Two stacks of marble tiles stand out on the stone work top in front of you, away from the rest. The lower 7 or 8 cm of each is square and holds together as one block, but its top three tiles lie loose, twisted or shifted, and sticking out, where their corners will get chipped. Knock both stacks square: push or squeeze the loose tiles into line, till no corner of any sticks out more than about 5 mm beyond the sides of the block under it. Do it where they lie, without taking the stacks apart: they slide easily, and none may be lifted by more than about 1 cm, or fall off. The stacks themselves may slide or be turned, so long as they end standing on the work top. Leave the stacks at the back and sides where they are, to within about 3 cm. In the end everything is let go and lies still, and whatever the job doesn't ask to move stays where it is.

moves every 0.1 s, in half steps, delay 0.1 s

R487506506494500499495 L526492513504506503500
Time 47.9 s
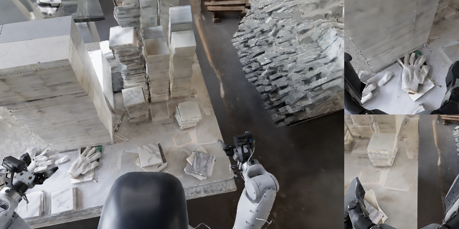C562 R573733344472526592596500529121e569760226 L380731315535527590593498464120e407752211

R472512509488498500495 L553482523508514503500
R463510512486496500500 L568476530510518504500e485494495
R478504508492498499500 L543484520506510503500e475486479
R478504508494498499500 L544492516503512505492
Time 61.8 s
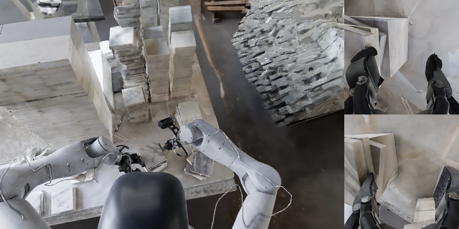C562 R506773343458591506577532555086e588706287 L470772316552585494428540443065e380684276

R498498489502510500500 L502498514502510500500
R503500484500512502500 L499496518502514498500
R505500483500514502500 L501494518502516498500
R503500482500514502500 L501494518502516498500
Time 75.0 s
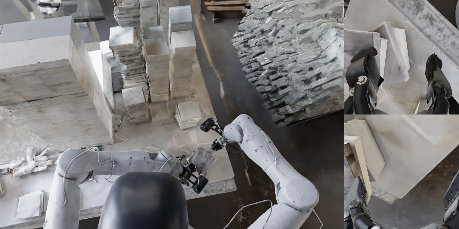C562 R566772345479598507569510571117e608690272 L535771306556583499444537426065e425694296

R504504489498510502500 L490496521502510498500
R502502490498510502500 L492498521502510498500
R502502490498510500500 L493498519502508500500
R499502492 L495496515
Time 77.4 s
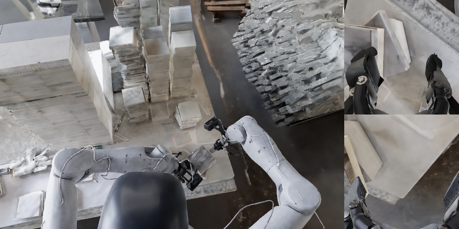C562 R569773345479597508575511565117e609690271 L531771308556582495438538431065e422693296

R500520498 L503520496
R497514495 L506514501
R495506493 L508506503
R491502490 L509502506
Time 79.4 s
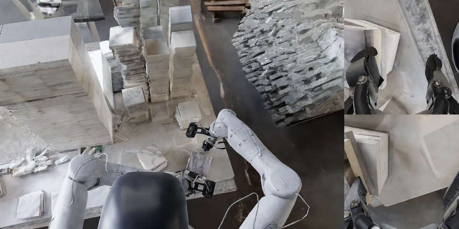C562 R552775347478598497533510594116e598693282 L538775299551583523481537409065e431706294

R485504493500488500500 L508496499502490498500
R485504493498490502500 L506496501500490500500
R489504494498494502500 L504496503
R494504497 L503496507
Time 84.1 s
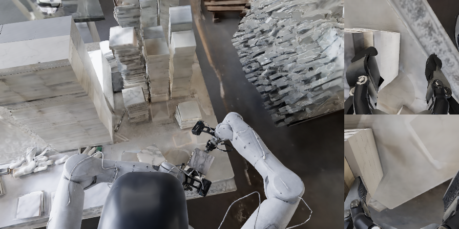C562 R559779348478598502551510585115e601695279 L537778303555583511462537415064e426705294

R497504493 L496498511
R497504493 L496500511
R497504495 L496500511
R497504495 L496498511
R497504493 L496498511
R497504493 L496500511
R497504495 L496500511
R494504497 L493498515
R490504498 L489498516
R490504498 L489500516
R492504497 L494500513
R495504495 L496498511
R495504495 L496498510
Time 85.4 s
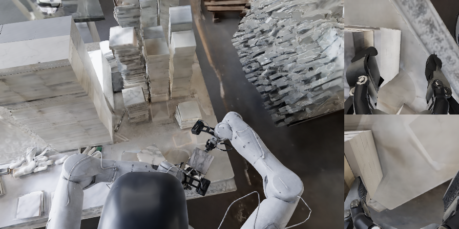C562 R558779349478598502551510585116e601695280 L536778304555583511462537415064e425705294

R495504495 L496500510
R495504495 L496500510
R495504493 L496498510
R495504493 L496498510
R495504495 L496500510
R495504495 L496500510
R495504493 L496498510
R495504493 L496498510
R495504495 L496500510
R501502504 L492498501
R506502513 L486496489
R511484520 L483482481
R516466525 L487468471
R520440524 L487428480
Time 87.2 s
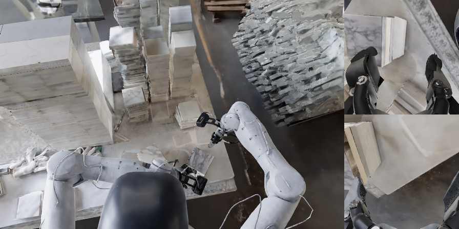C562 R564764352478598499550512586117e600690280 L528757302554583515465538414065e416696294

R543428487 L432414521500484498514
R538438490 L429440522502486498526
R532448493e516464478 L434460519502490500519
R530452493e514460480 L436472517500490502511
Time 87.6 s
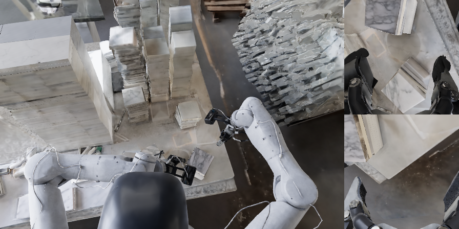C562 R571752349478597500550512586117e605685275 L514742308553582521475538411089e404691291

R525468496 L460482507500494500500e466506484
R523468498 L458488507500494500516e465512480
R523460494 L444490509498492500516
R529452497e505464485 L432486517498490500511
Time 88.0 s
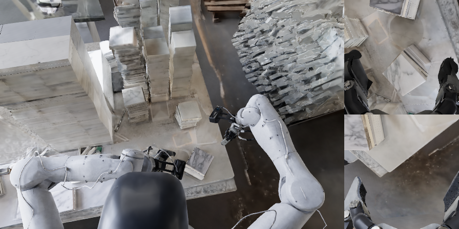C562 R574744348478598500550512586117e606680273 L504737311551582525481539410105e395690287

R522466502e502464488 L456492507
R515484505 L456494507498494502509
R504496503 L442496506498494502508
L431494514500492500506e449510457
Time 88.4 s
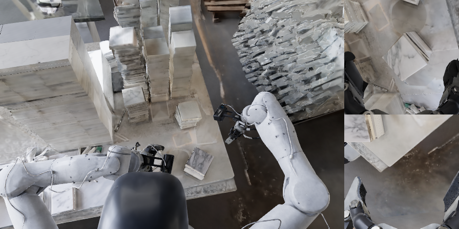C562 R577739348478597500550511586117e606675272 L493735315549583527487538409116e386689281

R504498503e494474497 L457498505e469512470
R502498502e492468497 L455502502498494500500
R506496501 L440500504498492502500
L430500508500490502500
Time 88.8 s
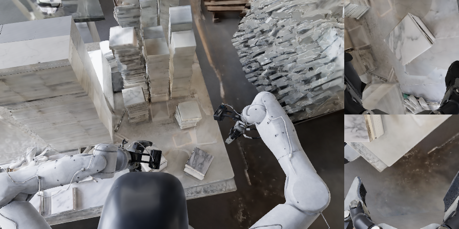C562 R577739348478598501550511586117e605673272 L481734318548582530492538408119e378690273

L457500503
Re494474497 L455504500498496500500
Re492472497 L441504500498494500500e466508450
R504498501 L433504503498492500500e465508443
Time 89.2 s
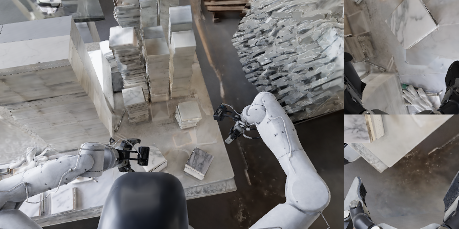C562 R577739348478597501550511586117e605671272 L470734320546582533497539408119e371689265

L456504498
L464504496498496500500
Re492478497 L465504494
Re492476497 L466504494498496500500
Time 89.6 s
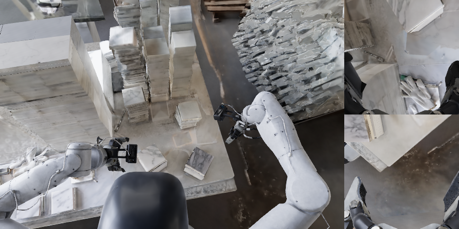C562 R577739348478597501550511586117e604670272 L459734321544582535501539408119e366689257

R504498499 L475504494
L481504493
L485504493498500500500
L489504494
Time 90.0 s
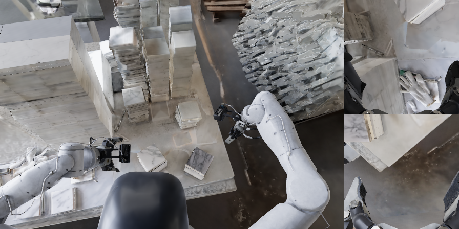C562 R578739348478598501550511586117e603667272 L454734321544582536504538408119e364688251

L491504494500500500500
Re494484499 L491504494
Re492482499 L491504492498500500500
L491504492
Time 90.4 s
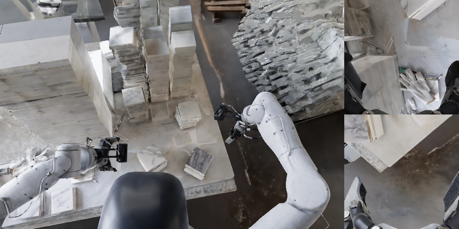C562 R578739348478597501550511586117e603666272 L451734321543582537505539408119e363688249

L497504493
L503504492
L505502493
L503502492
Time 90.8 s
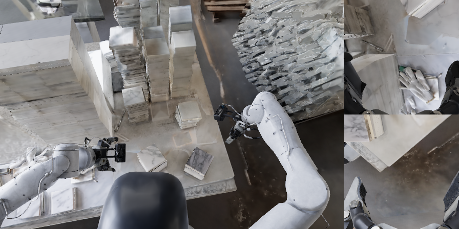C562 R578739348478598501550511586117e603665272 L450734321543582537505539408119e363687248

L503504494
L503502494
L503502496
hold
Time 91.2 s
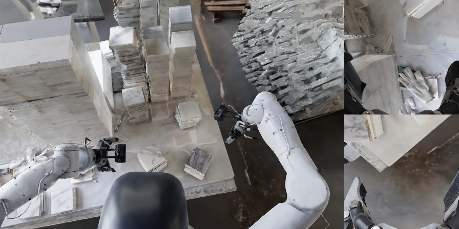C562 R578739348478598501550511586117e602665272 L450734321543582537505538408119e363687248

hold
hold
hold
hold
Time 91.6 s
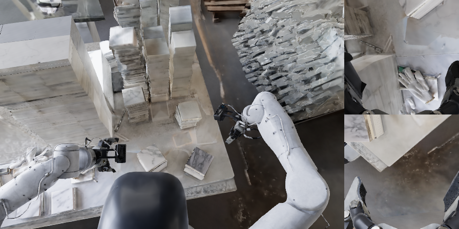C562 R578739348478598501550511586117e602665272 L450734321543582536505538408119e363687248

hold
hold
hold
hold
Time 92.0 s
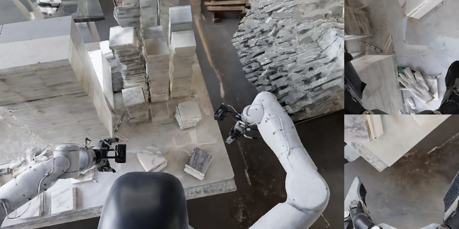C562 R578739348478598501550511586117e602665272 L450734321543582536505538408119e363687248

hold
hold
hold
hold
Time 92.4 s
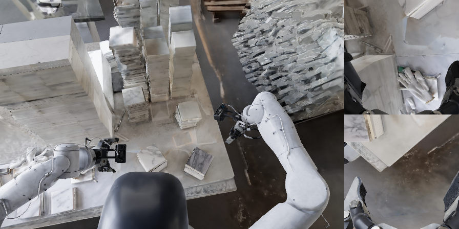C562 R578739348478598501550511586117e602665272 L450734321543582536505538408119e363687248

done
